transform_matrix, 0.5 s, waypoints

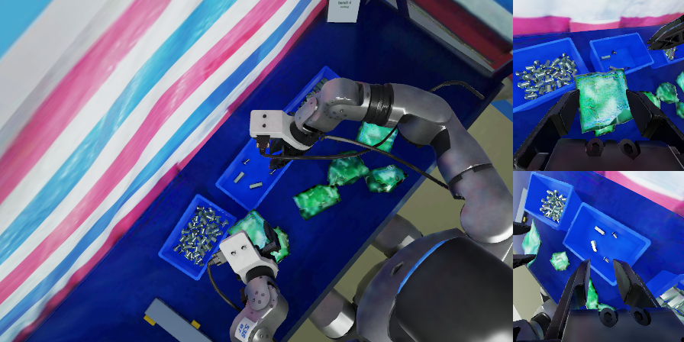R 311 -29 92, 11 54 -83, 61 -70 -37, 32. L 240 107 95, 59 -38 -72, -29 -92 24, 63. Camera 236 95 890, 10 -10 -99, -72 -70 0
right matrix: 0.785 0.609 0.115 0.311 0.464 -0.700 0.543 -0.029 0.411 -0.373 -0.832 0.092; gripper: 0.032
left matrix: 0.753 -0.294 0.589 0.240 -0.066 -0.924 -0.377 0.107 0.655 0.245 -0.715 0.095; gripper: 0.063

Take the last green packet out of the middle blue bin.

right matrix: 0.682 0.730 -0.044 0.307 0.661 -0.590 0.464 0.024 0.312 -0.346 -0.885 0.080; gripper: 0.031
left matrix: 0.689 -0.392 0.609 0.188 -0.208 -0.913 -0.352 0.184 0.694 0.116 -0.710 0.087; gripper: 0.023
